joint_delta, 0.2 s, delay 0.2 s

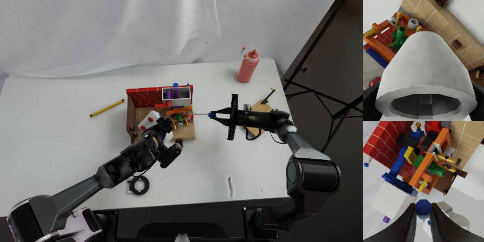R joints -4 101 -54 82 67 20, 361 -137 200, 32 87 -36, -86 10 -51, 14. L joints -54 84 -66 32 54 68, 282 70 240, 61 -9 -79, -52 70 -49, 77. Camera -7 -10 940, 42 0 -91, -3 -100 -1

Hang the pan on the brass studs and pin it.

R500500500500500500486 L448627419494552587459
